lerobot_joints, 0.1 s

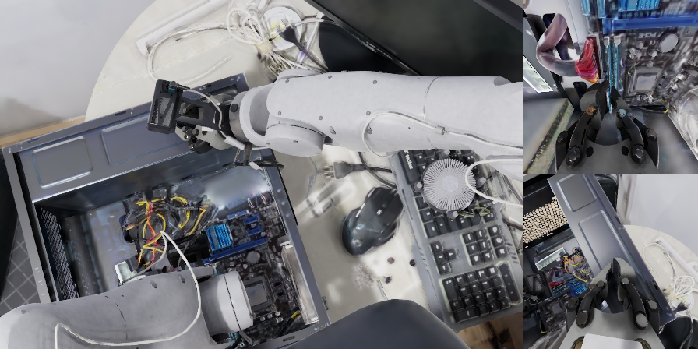R joints -154 72 133 -83 23 -4 6, 549 17 207, 43 61 -66, 82 -57 0, 0. L joints -24 -83 53 -111 -87 35 4, 283 78 58, 5 -1 -100, -13 -99 0, 1. Camera 204 38 1277, 20 -10 -97, -43 -90 0
{"right_j1.pos": -153.8, "right_j2.pos": 72.0, "right_j3.pos": 133.0, "right_j4.pos": -83.4, "right_j5.pos": 22.8, "right_j6.pos": -3.6, "right_j7.pos": 6.0, "right_grip.pos": 0, "left_j1.pos": -23.8, "left_j2.pos": -83.2, "left_j3.pos": 53.2, "left_j4.pos": -110.7, "left_j5.pos": -86.6, "left_j6.pos": 35.2, "left_j7.pos": 3.5, "left_grip.pos": 1}

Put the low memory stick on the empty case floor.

{"right_j1.pos": -154.1, "right_j2.pos": 72.1, "right_j3.pos": 132.8, "right_j4.pos": -83.2, "right_j5.pos": 22.8, "right_j6.pos": -3.7, "right_j7.pos": 6.2, "right_grip.pos": 0, "left_j1.pos": -24.8, "left_j2.pos": -82.8, "left_j3.pos": 52.8, "left_j4.pos": -111.7, "left_j5.pos": -86.9, "left_j6.pos": 35.5, "left_j7.pos": 3.3, "left_grip.pos": 0}
